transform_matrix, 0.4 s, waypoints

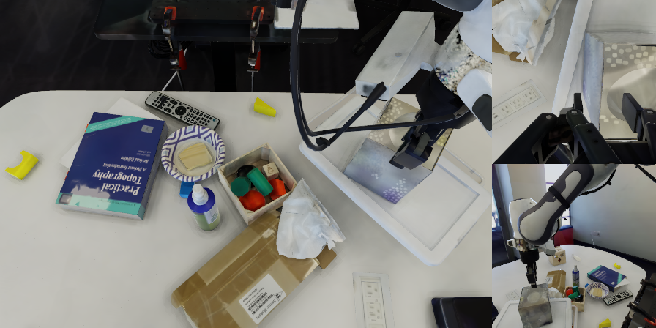R 575 311 262, 0 0 -100, -82 57 0, 45. Camera 810 64 687, -45 0 -89, 1 100 0
matrix: -0.571 -0.821 0.004 0.575 -0.821 0.571 -0.002 0.311 0.000 -0.004 -1.000 0.262; gripper: 0.045

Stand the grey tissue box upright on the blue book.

matrix: -0.573 -0.819 0.005 0.573 -0.819 0.573 0.000 0.310 -0.002 -0.004 -1.000 0.223; gripper: 0.044
